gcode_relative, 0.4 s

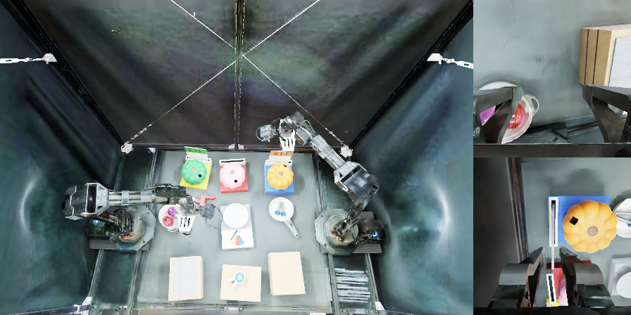R 330 -211 232, 2 2 -100, -100 0 -2, 19. L -11 201 142, -31 -1 -95, -95 -2 31, 64. Camera -227 4 1244, 44 0 -90, 1 -100 1

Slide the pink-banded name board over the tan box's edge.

T1 G91 G1 X0.0 Y0.0 Z0.0 A0.0 B0.0 C0.0 S19.8
T2 G91 G1 X-85.1 Y1.3 Z-23.8 A0.0 B4.8 C2.2 S64.4
